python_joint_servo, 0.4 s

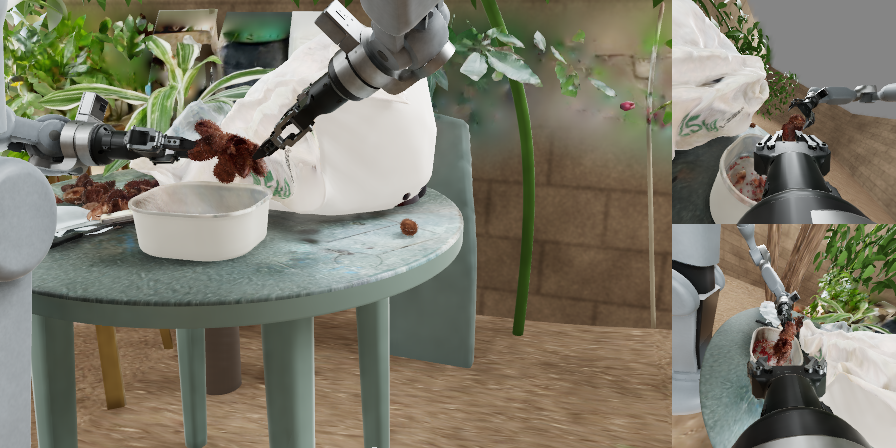R joints -13 -4 -54 103 35 32 -45, 348 -292 181, 26 79 -56, 93 -4 37, 86. L joints 34 -57 41 -83 -69 0 44, 376 -162 158, -1 -100 2, -87 2 49, 29. Camera -605 -702 359, 91 29 -29, 30 -95 0
right.servo_j([-0.222, -0.078, -0.939, 1.798, 0.609, 0.550, -0.784])
right.gripper.move(0.086)
left.servo_j([0.592, -0.987, 0.707, -1.445, -1.196, 0.007, 0.760])
left.gripper.move(0.029)

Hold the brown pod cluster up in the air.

right.servo_j([-0.262, -0.045, -0.988, 1.720, 0.690, 0.681, -0.779])
left.servo_j([0.557, -1.010, 0.689, -1.363, -0.986, -0.181, 0.873])
left.gripper.move(0.000)
